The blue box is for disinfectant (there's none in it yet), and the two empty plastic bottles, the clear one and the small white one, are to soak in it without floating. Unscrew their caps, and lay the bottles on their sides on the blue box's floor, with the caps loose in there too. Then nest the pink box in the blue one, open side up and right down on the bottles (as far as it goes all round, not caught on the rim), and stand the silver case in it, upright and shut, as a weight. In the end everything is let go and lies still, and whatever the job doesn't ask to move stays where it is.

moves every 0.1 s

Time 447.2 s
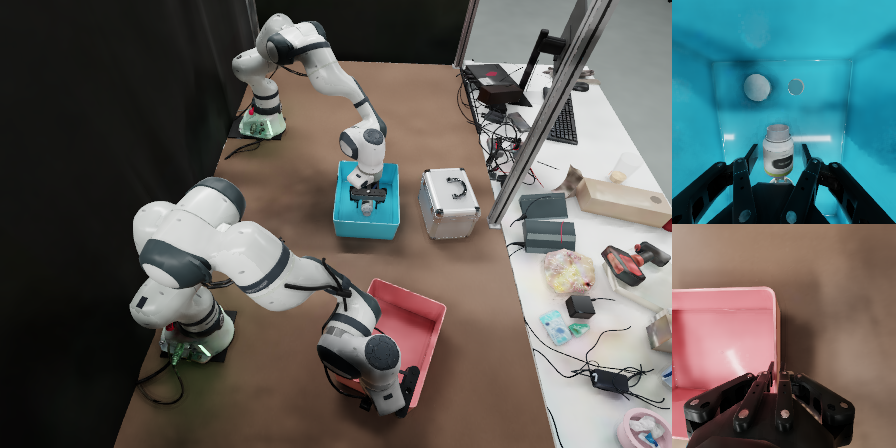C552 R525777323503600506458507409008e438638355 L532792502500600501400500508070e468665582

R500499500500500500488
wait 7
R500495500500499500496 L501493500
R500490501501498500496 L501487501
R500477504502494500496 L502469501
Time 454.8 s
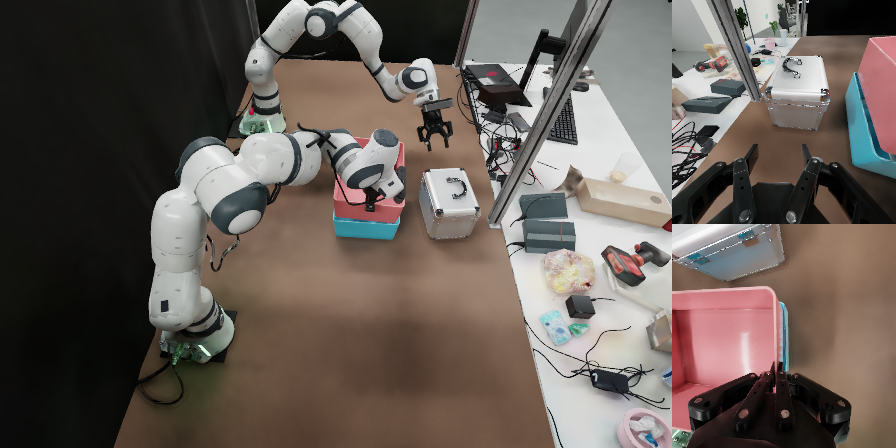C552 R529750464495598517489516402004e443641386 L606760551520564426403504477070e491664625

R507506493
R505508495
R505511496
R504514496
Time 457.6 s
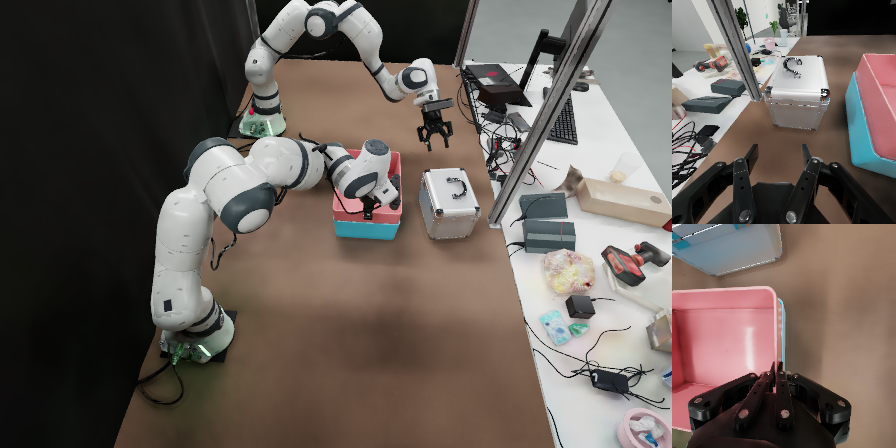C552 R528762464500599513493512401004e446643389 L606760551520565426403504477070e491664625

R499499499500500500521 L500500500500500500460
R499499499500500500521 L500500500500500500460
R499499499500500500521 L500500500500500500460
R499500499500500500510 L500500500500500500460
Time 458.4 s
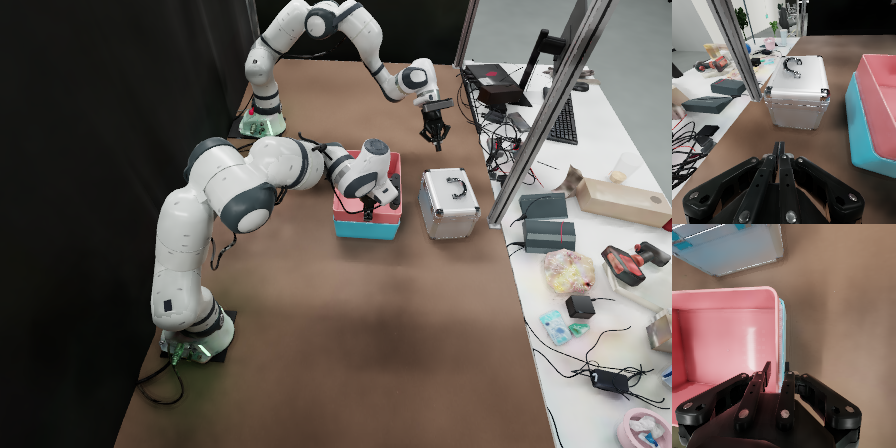C552 R528762465500599513493513401025e446643389 L606760551520565426403504477004e491664625

R499500498
R499500498
R499500498
R499500498
R499500498
hold
R500493498
R500486497
R503471495500499500500
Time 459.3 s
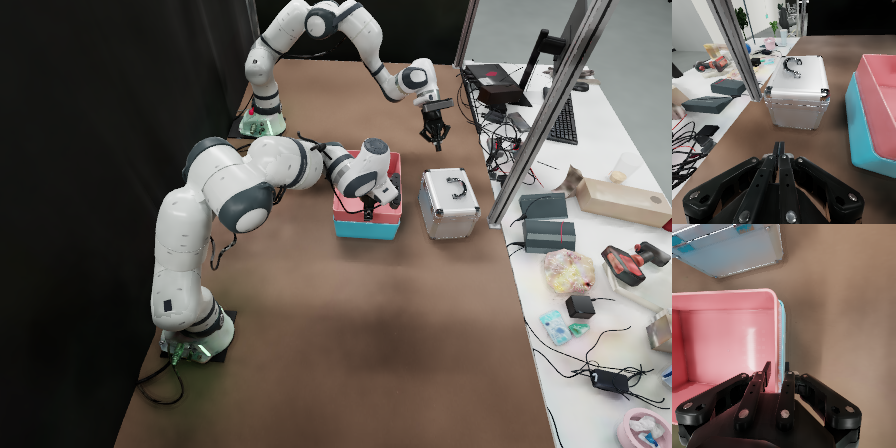C552 R529760464501599513493513401025e445642388 L606760551520565426403504477004e491664625

R503459492500498499500
R513457489502492496500
R523460487504487493500
R538475484506480489500
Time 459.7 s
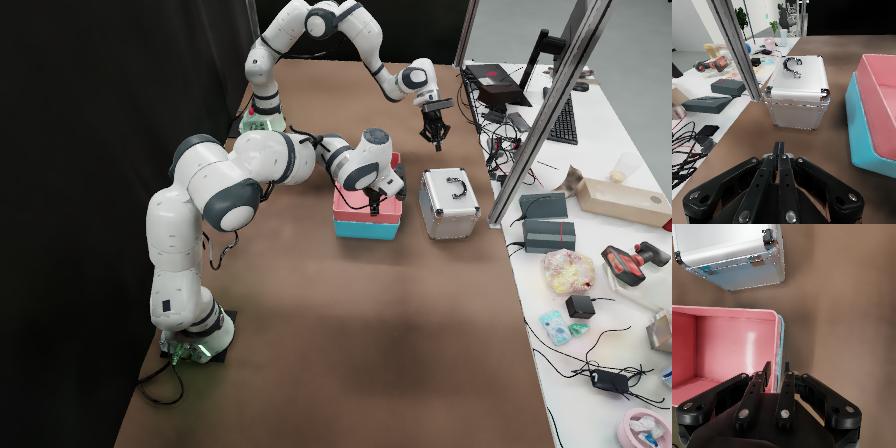C552 R534748459508599513502512401025e440639386 L606760551520565426403504477004e491664625

R549489482508476485500
R558500481509472482500
R561506481510471481500
R563509483510470481500
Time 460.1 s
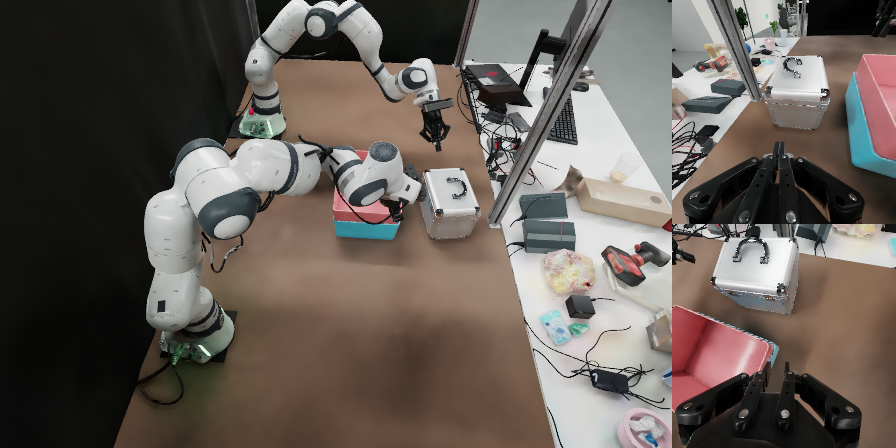C552 R552745450524594523533514407025e442639381 L606760551520565426403504477004e491664625

R566510486510469480500
R572518493511469480500 L501504496
R577525499511469479500 L503507492
R584534510512471480500 L506516482
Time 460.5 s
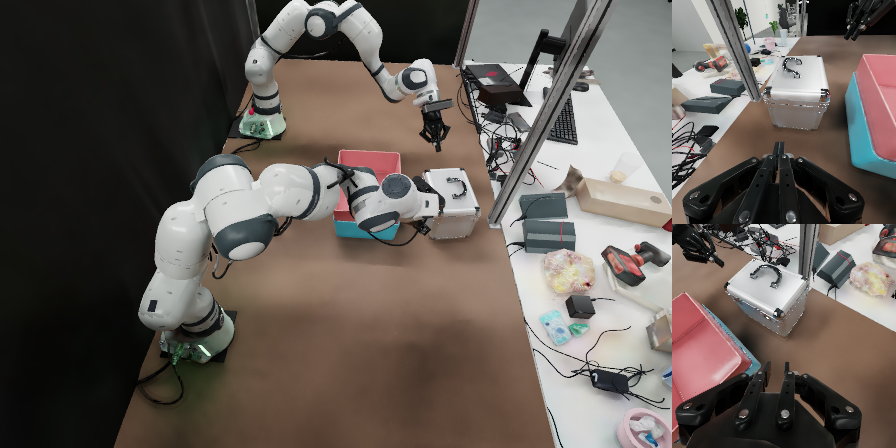C552 R570749443534586537564507424025e453646373 L606761550520564426403504477004e491665625

R589542517513472481500 L509524474
R593547521514473481500 L513529467
R596549521514473481500 L517532463
R592546517513476482500 L517528467
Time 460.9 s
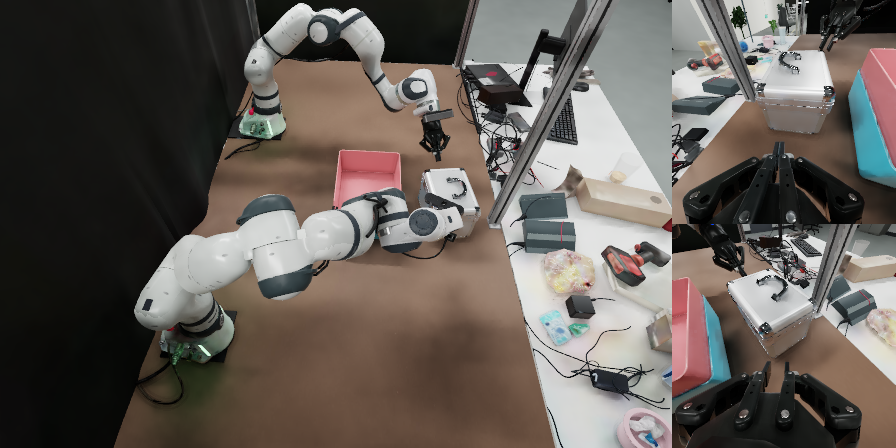C552 R591760447536576554585497448025e471668365 L606768542520564426403504477004e494670622

R587543512512479483500 L517522473
R569535507510485488500 L514513483
R554527503509490491500 L512506490
R536518502506495495500 L509502495
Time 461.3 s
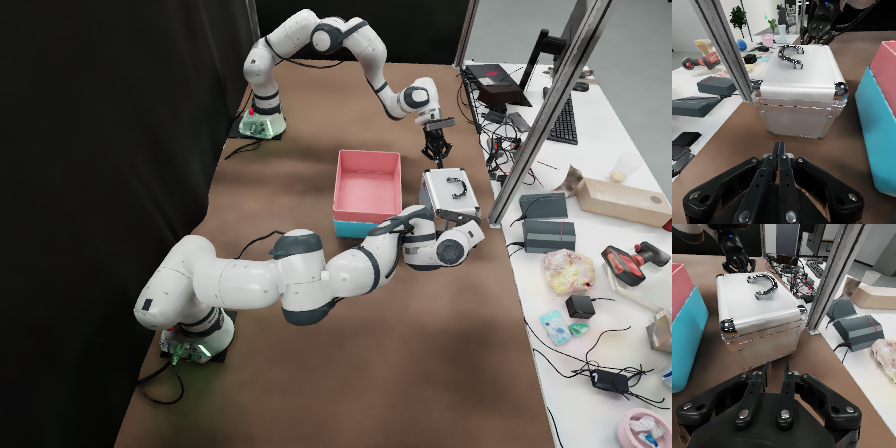C552 R608769449535567566592489462025e482692363 L609772538520564426403505477004e496676619

R522511503504497498500 L507500496
R513508504 L506500496
R509507503 L505501496
R507508501 L504502496
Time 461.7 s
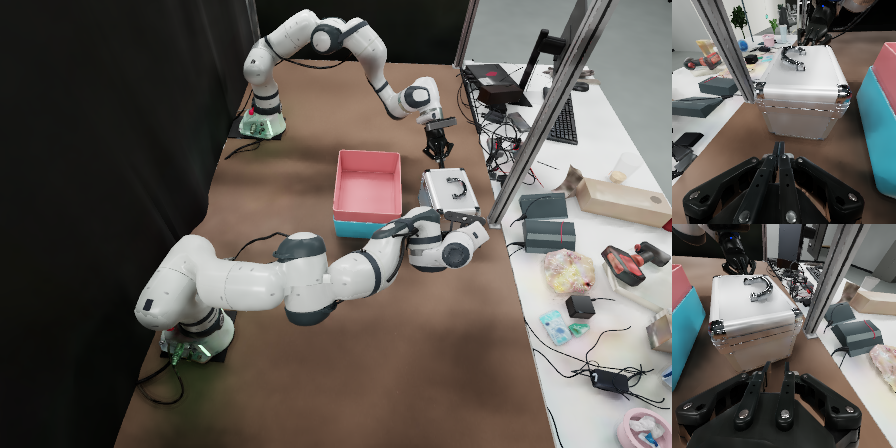C552 R611769450535565568593488464025e483697365 L610771537521564426403505477004e497676619

R506510500 L503503497
R507510498 L502504499
R507507498 L501503500
R506502498
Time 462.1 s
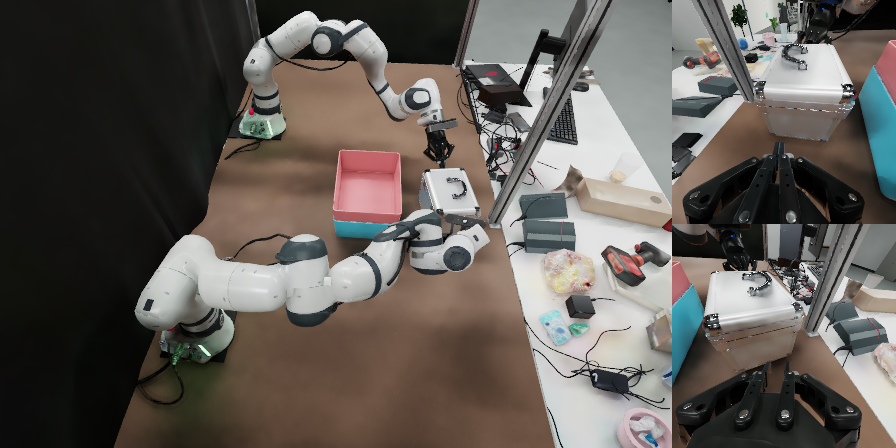C552 R612772450534565568593489464025e483700365 L611773536521564426403505477004e497678618

R504498499
R502496500 L499498501
R500496501 L498498501
R498497501 L498499501
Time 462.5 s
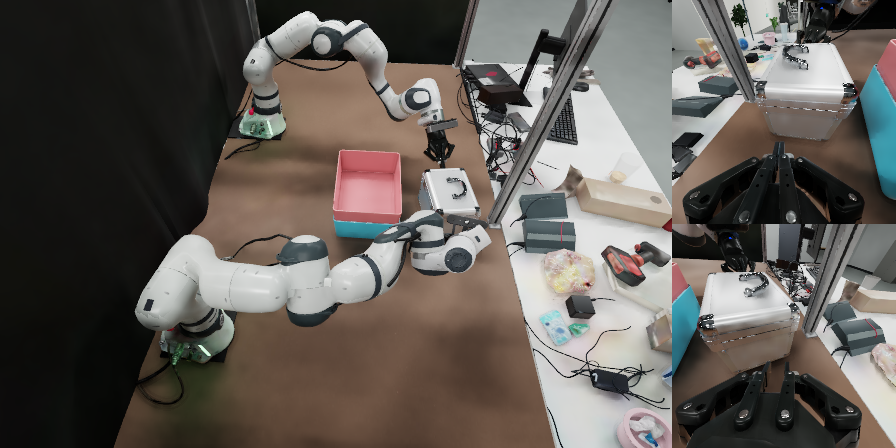C552 R613772450534564569593489464025e483702366 L611773536521565427403505477004e497678618

R498499500 L498499501
R498500499 L498499501
R498500498 L498499501
R498500498 L498498500
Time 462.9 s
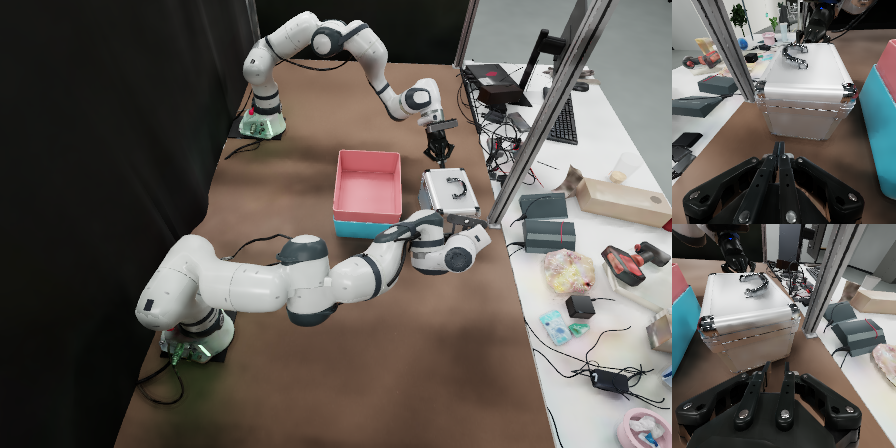C552 R613772450534564569593489464025e483702366 L611773536521565426403505477004e497678618

R498500498 L498498500
R498500498 L498498501
R498500498 L499498501
R498500498 L499498501
R498500498 L499498501
R498500499 L499499501
R498500499
R497500500
R497500500
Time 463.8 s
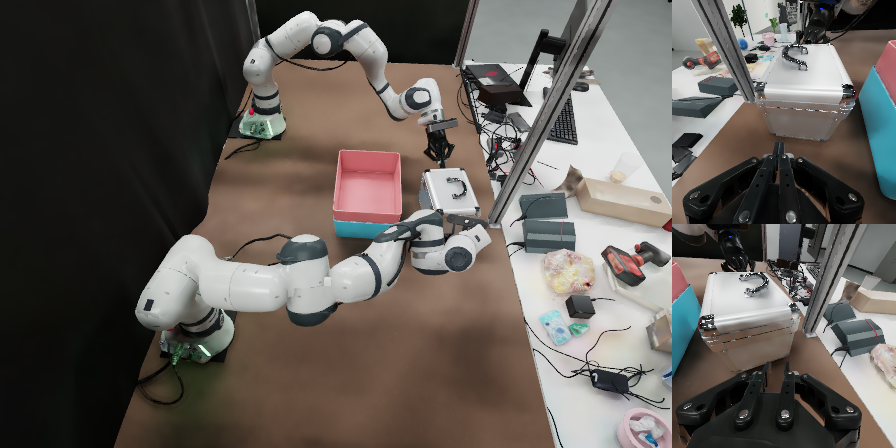C552 R613772450534564569593489464025e483701366 L611772536521564426403505477004e497678618

R498500500 L498500501
hold
L498500501
hold
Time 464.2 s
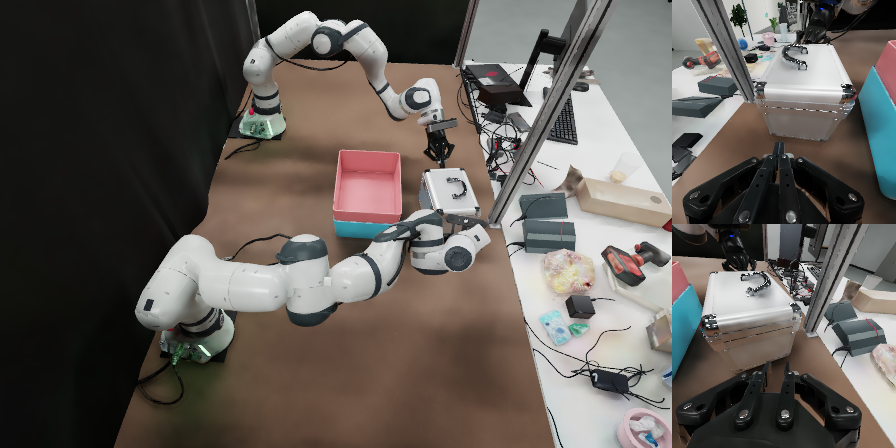C552 R612772450534565568593489465025e483701366 L611772536520565426403505477004e497678618

hold
hold
hold
hold
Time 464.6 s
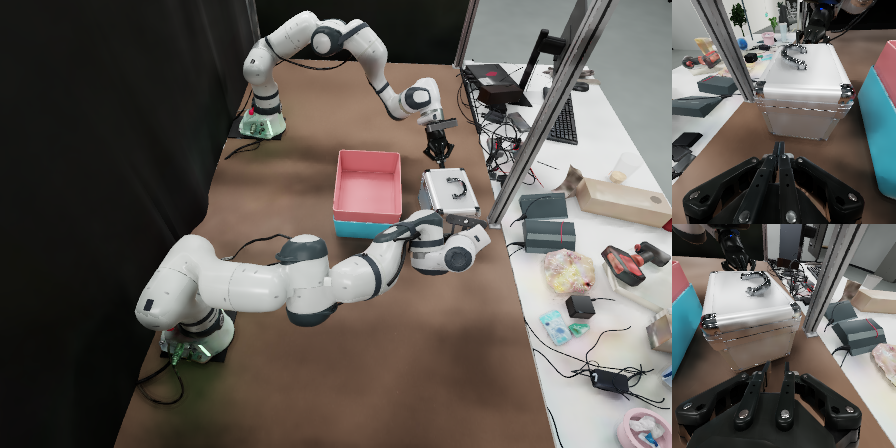C552 R612772450534565568593489465025e483701366 L610772537520565426403504477004e497677618

hold
hold
R499499509 L501500489
R499499519500499500500 L501500477
R498499528 L501500467500499500497
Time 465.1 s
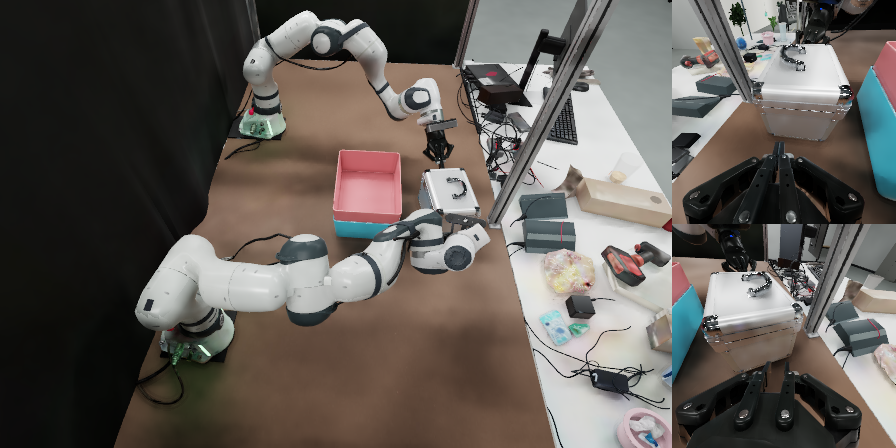C552 R612772452533565569593489465025e483701366 L609772535519565426403504477003e497677617

R499499533 L503500460500498499514
R502500528 L506501466
R506500523500500499500 L510503471500498498500
R509500518 L512505477500498498489
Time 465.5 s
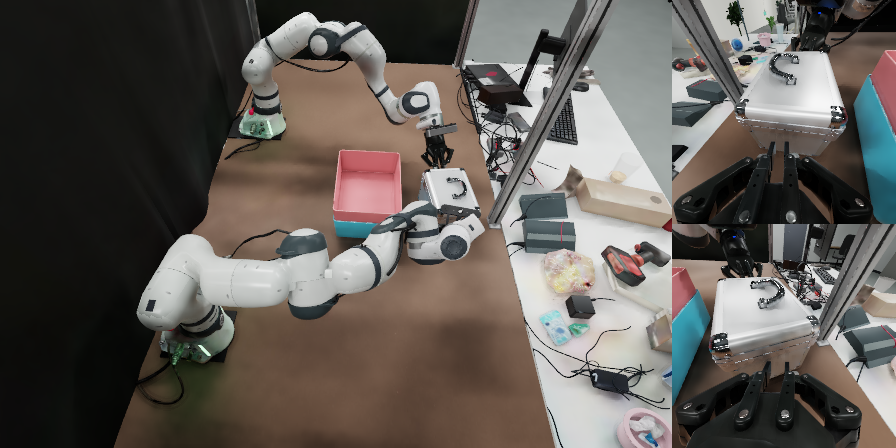C552 R609771460532565570594490467025e484701370 L607770526519565427403503478017e496677613

R510501516 L514506482500498498487
R509501518 L515507485500497498488
R507501521 L514506486500497498500
R506500523 L514505487500498497500
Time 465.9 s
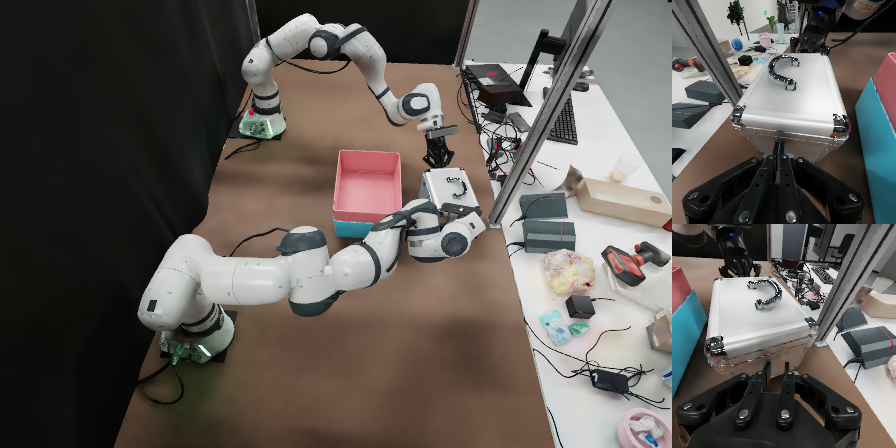C552 R610771461533565568593489466025e484701372 L607770524519566427403503477004e496679612

R504500525 L512504483499498497500
R503499527 L512503479499498498496
R502499529 L511501473499498498514
R501498532 L511500469
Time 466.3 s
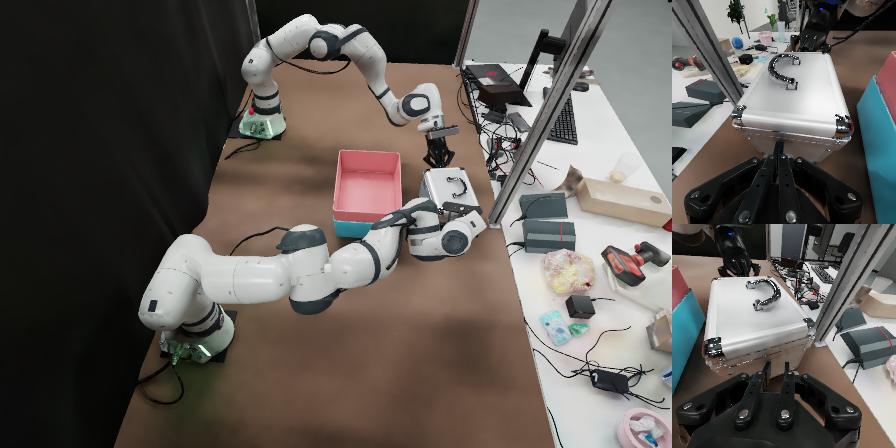C552 R611771461533566568593488466025e484701374 L608771524520566428403503476008e496679612

R500498532 L510500468498499498500
R500498532 L506500466498500498489
R499498532503499500500 L504500466497500498486
R499498532503499500500 L504500466497500499487
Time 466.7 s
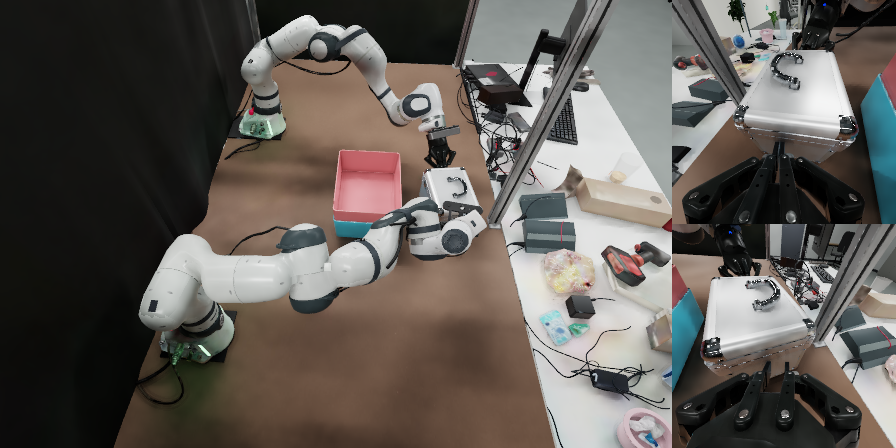C552 R612770461533566567593488466025e484701374 L609771524521567429403504476004e496680611

R499498530503499500500 L504499467496500499500
R499498530503499500500 L504499467496500499500
R499498530503499500500 L504499467496500498500
R499498530503499500500 L504499467496500498496
R499498530503499500500 L504499467496500498514
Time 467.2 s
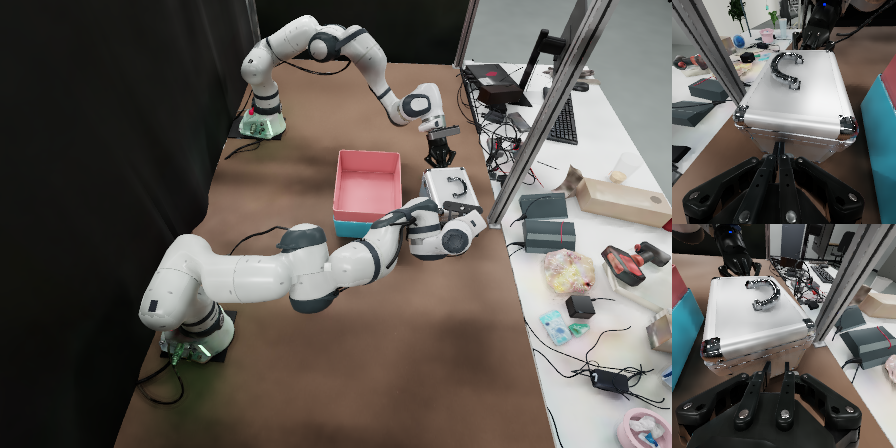C552 R612770461533566567593488466025e484701374 L609771524521567429403504476003e496680611

R499498530503499500500 L504499467496500498500
R499498530503499500500 L504499467496500498500
R498498530503499500500 L501500465496501499489
R498498530503499500500 L500500465496501499486
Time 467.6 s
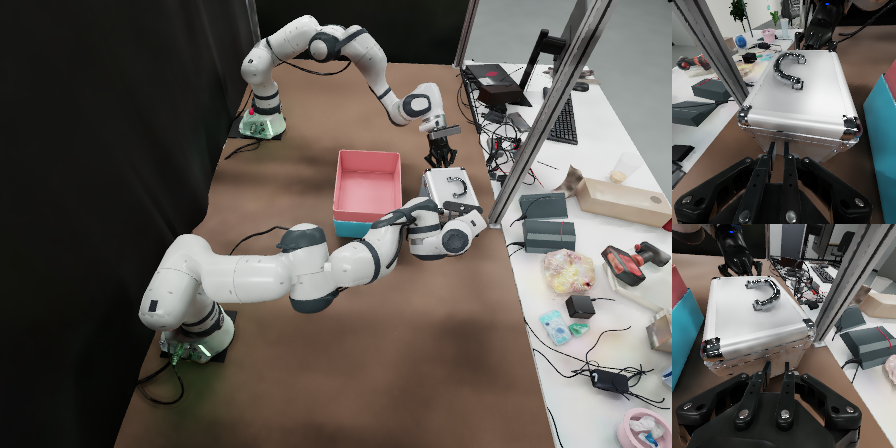C552 R612770461533566567593488466025e484701374 L610771524522567429403505475010e496680611

R498498530503499500500 L500500465496501499487
R498499530503499500500 L501500466496501499500
R498499530503499500500 L501500466496501499500
R498493530503499500500 L501494466496501499500
R498487530503499500500 L501488466496501499496
R497475530503500500500 L501476465496501499514
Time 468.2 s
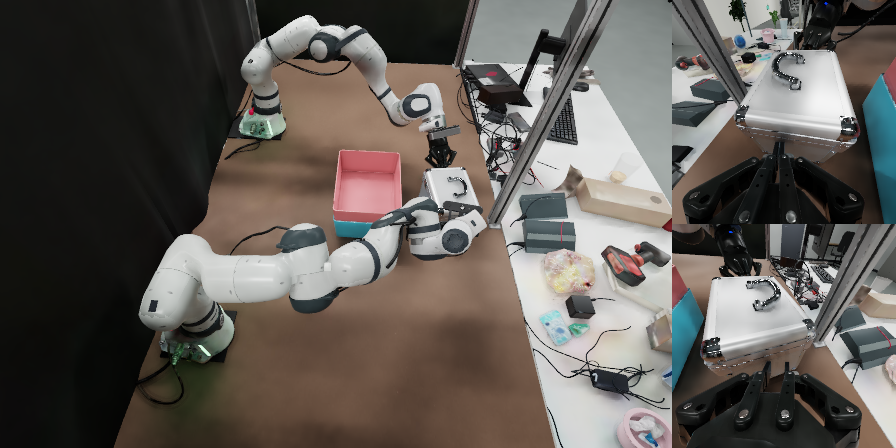C552 R612770461533566567593488465025e483701374 L610771524521568429403505475003e496680611

R495463531503500500500 L500464464496502499500
R493446530503500500500 L499446464496502499500
R489433531 L496430462495503500489
R487444532503499501500 L494438462495503500486
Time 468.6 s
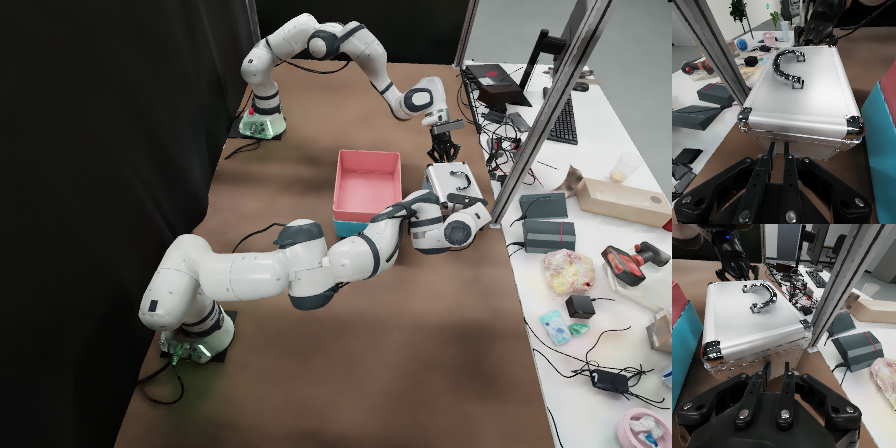C552 R614759461536566566592487463025e483696374 L612762524521568430403505476010e495677611

R482438532503499501500 L492429463495504500487
R480433531503499501500 L490424464495504500500
R481447531503499501500 L490439463495504500500
R479439532503499502500 L488432462495504500500
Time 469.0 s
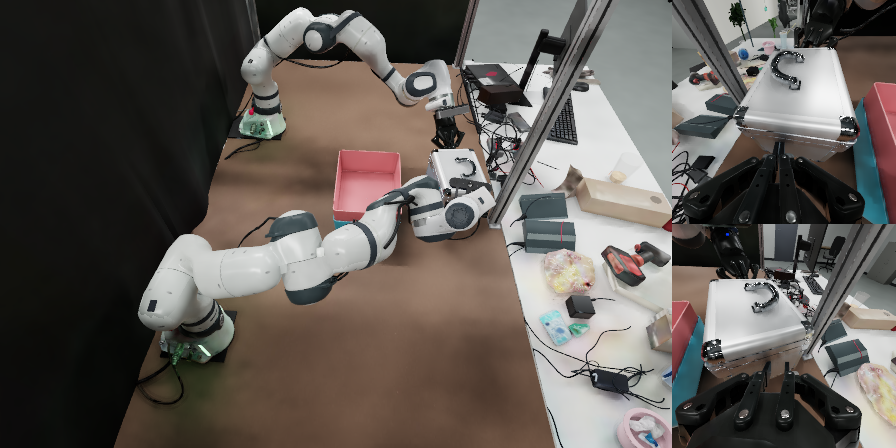C552 R612744461537566565591487461025e480686373 L612746524520568429403505477004e492670613

R477432532504499502500 L487427462495505500496
R480445532504499502500 L488440462495504500514
R472443534505500501500 L481439462495505499500
R464443535505500501500 L475439463495506499500
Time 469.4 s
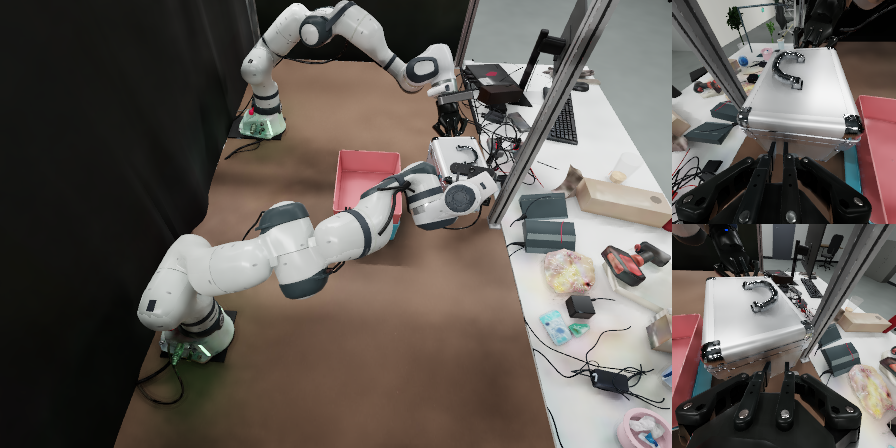C552 R610732461538567563591487460025e477678372 L610733525519568429402505479015e489665613

R449442538506501501500 L460440464494507500489
R455452539506500501500 L464452465494506500486
R444451541507500501500 L454452467494506501487
R443457541507500501500 L450458468494506501500
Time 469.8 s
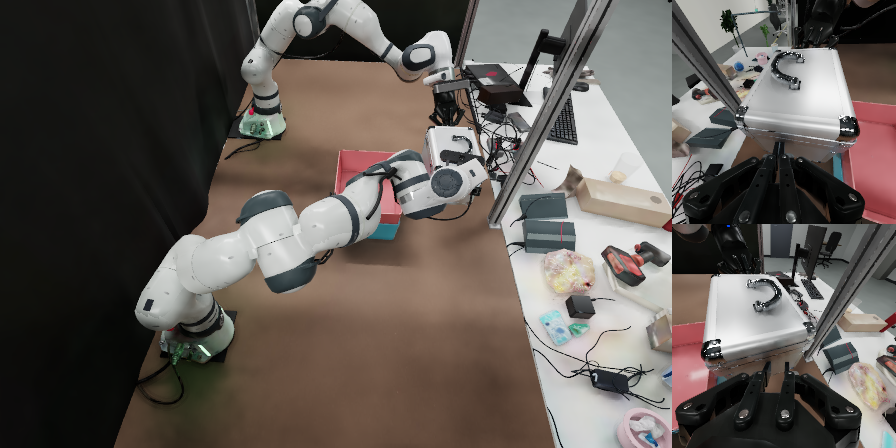C552 R598721462539568562590487458025e470664368 L603722525516569429402506484004e483657615

R441459540507500500500 L445461468493506501500
R441460539507501500500 L442462467493507501500
R456464536507500499500 L453467464492506500496
R457466536507500499500 L451470465491506500514
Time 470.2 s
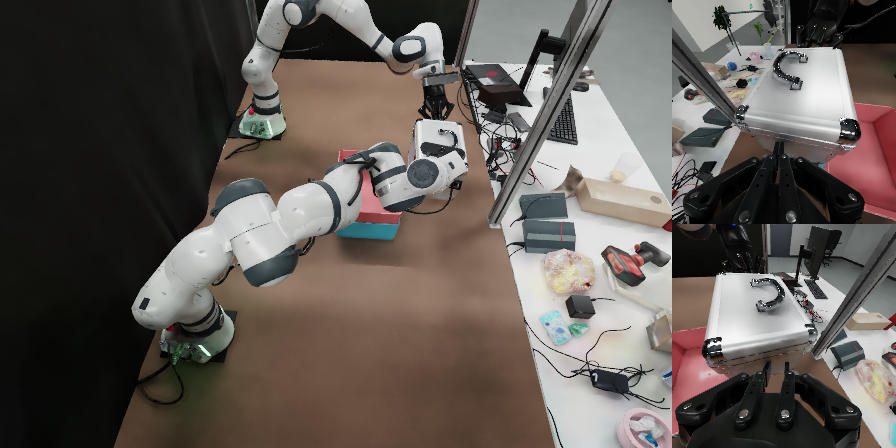C552 R584717464538569561589489457025e460653365 L592717526513570430401505486002e475648618

R457467537508499498500 L449472465491506499500
R455466538508499498500 L446474467491505499500
R452466540508498498500 L441475467491504498489
R450466540508498497500 L439476467491503498486
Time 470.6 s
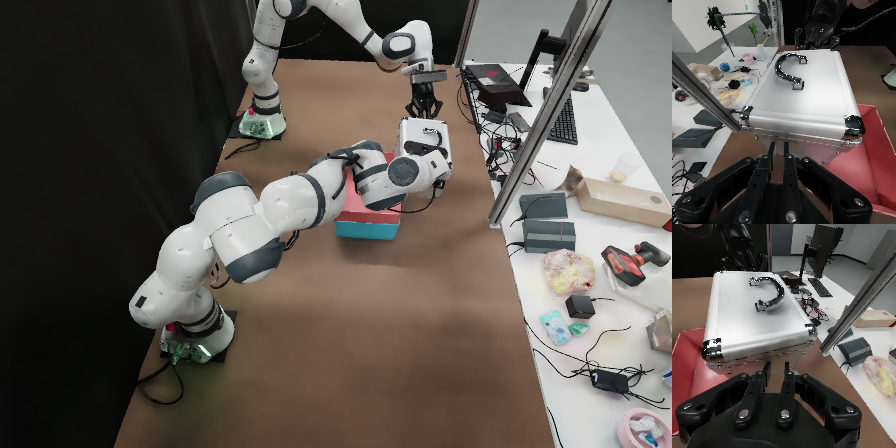C552 R571717465537570561590491457025e453646364 L580716527510570429401503489010e467642620

R451466540508497497500 L440478468492503498488
R451466539508497496500 L440479469492503498500
R452465539508496496500 L440479469492503498500
R456463538508496495500 L443479469492503497500
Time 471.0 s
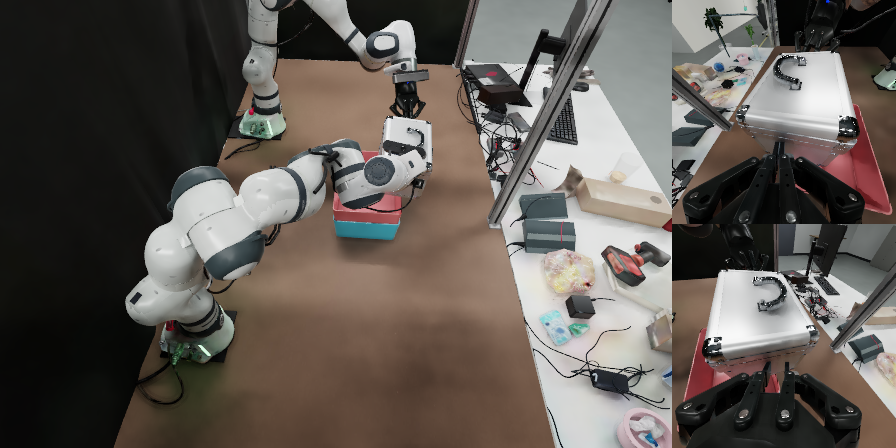C552 R556719467535570562590493458025e445641362 L566717529510570429401503489004e456635622

R456462539508496495500 L442478470492502497496
R459460539508496495500 L443477470493502497514
R462458538508496495500 L446477470493503497500
R474456536508497494500 L457476469493503497500
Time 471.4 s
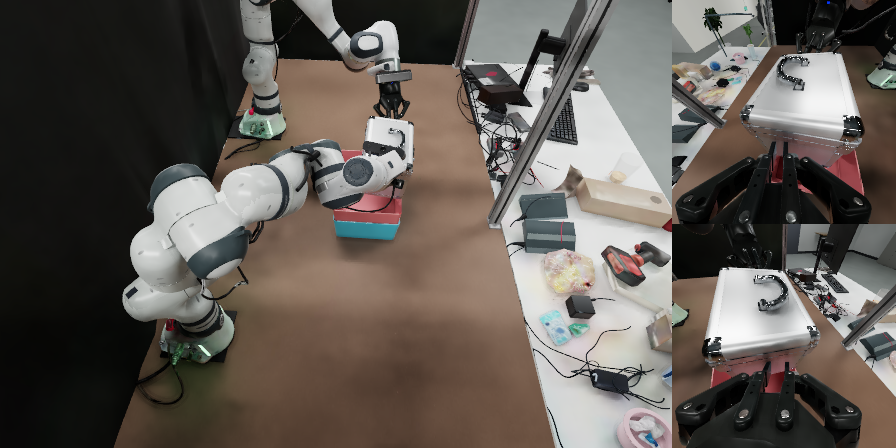C552 R542721468532571563591494460025e438637360 L552718530511570429401503488016e445631623

R481454536508497494500 L462475467492503498489
R486452536509497494500 L468475466492503498486
R488451536509498494500 L472475466492503498488
R491451535509498494500 L476475467492503497500
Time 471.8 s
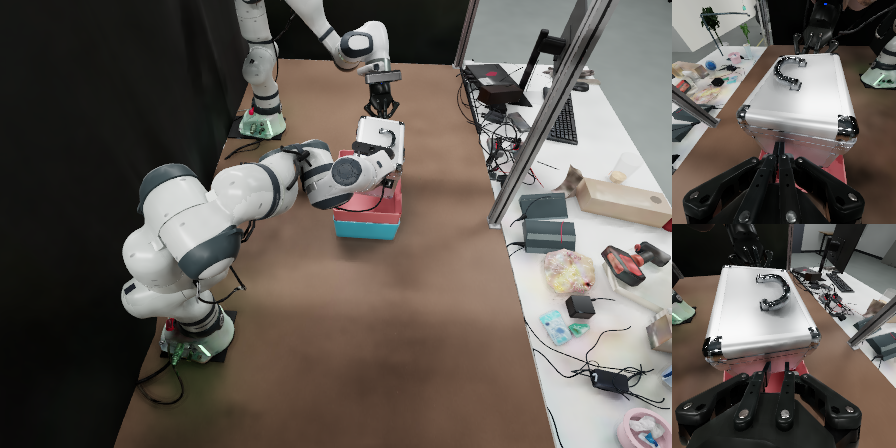C552 R535722469531571563592494462025e435636359 L544719531510570429401503489004e438630624

R494450535509499494500 L479474466492503497500
R497450535509499494500 L481474466492503497500
R501449535509499494500 L485473464493503497496
R502449535509500494500 L486472464492503497514
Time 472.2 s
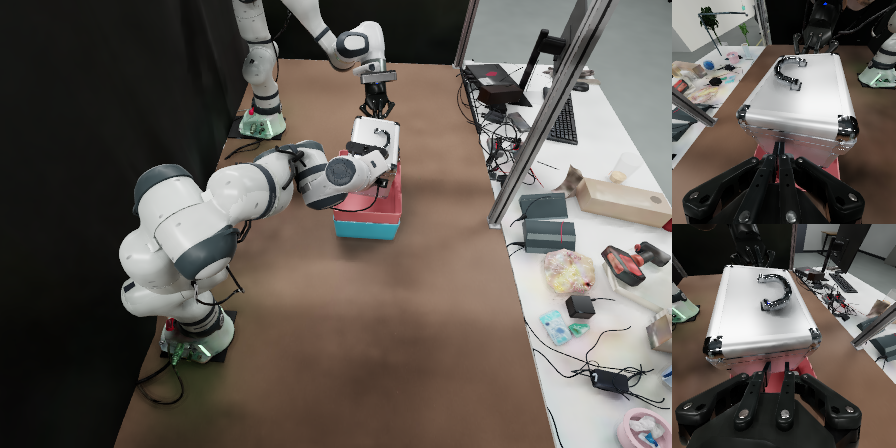C552 R531722470530571563593493463025e433635358 L541719531510570429401503489002e435629625

R502448535510500494500 L485472463492502497500
R501448535510500494500 L484472463492502497500
R502447536510500494500 L483472462492503497489
R504446536510500494500 L485472461492503497486
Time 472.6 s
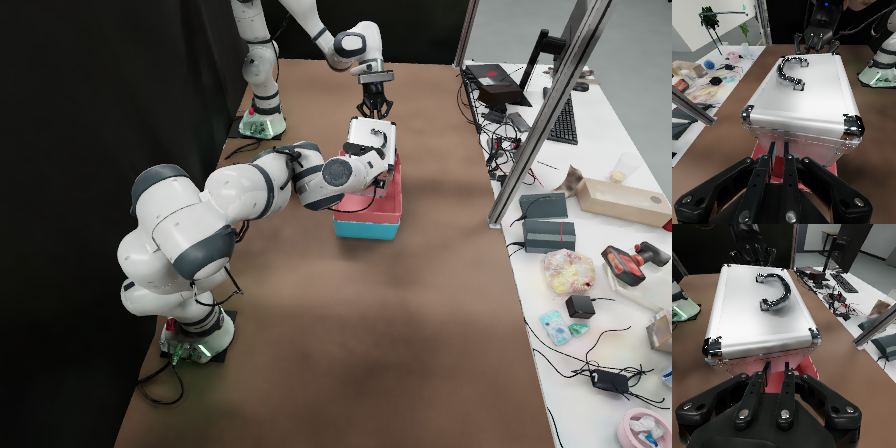C552 R529723470531571563593493463025e432635358 L539719532510570429401503488010e433629625

R506446536510500495500 L488471461492503497488
R507446536510500495500 L491472462492503497500
R508446536510500495500 L492472462492503497500
R508446535510500495500 L492472462492503497500
R508446535510500495500 L492472462492503497496
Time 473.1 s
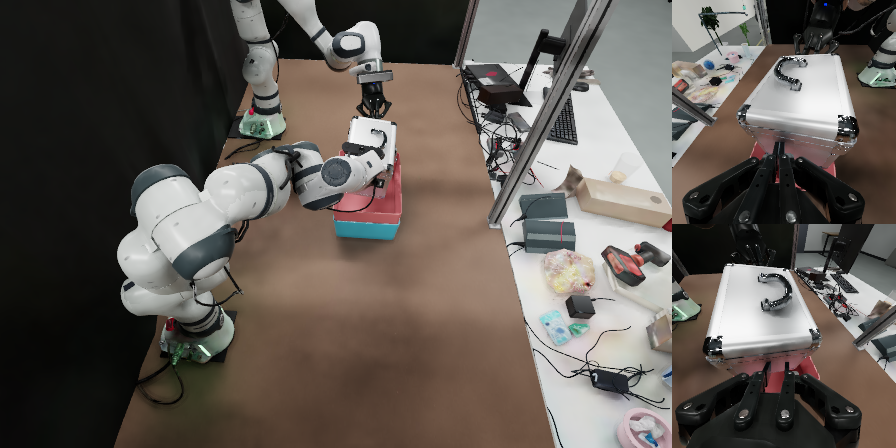C552 R529723470530571563593493463025e432635358 L538719532511570429401503488004e432629625

R508446535510500495500 L492472462492503497514
R508446535510500495500 L492472462492503497500
R509446535510500495500 L492472462492503497500
R509445536510500495500 L490472461492504498489
